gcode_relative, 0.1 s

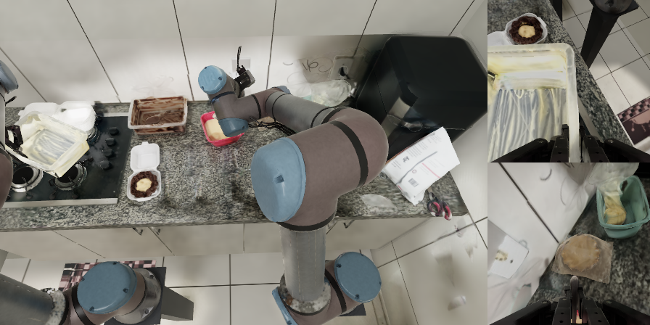R 632 -49 174, 50 -30 -81, -81 -50 -32, 10. L 372 648 226, -14 -20 -97, -89 45 3, 13. Camera -102 -18 932, 52 -2 -85, -4 -100 0

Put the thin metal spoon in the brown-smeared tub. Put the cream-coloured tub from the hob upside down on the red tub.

T1 G91 G1 X5.7 Y26.9 Z-6.2 A3.3 B2.3 C-1.2 S0.0
T2 G91 G1 X-4.7 Y-27.0 Z-0.8 A2.0 B0.3 C-2.3 S0.3
